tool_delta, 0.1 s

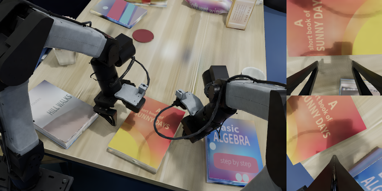R 172 653 439, -31 94 15, 79 16 59, 0. L -18 652 508, 28 95 -14, -46 1 -89, 80. Camera 696, 6 75 66, 100 -8 0

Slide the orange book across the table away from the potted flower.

R496501518500499501500 L497501519499499497499
